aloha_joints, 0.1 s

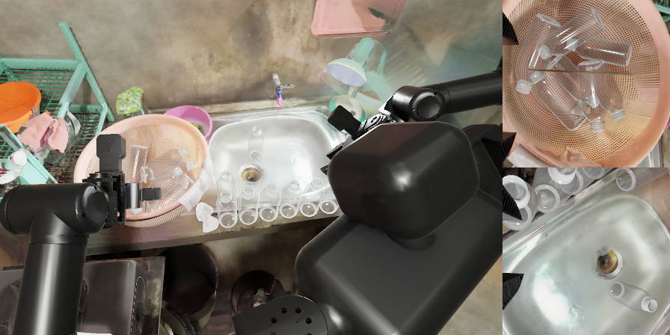R joints -37 -99 43 -152 -123 40 -42, 293 -235 189, 43 18 -88, 40 -92 1, 52. L joints -82 70 -60 -109 101 75 12, 491 263 274, 46 -32 -83, -58 -82 -1, 80. Camera -4 316 972, 45 -38 -81, -63 -78 2
[-1.439, 1.221, -1.047, -1.911, 1.764, 1.316, 0.202, 0.85, -0.651, -1.735, 0.757, -2.650, -2.143, 0.689, -0.733, 0.55]

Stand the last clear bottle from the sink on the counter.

[-1.439, 1.221, -1.047, -1.911, 1.764, 1.316, 0.202, 0.85, -0.625, -1.566, 0.733, -2.530, -2.185, 0.729, -0.881, 0.55]
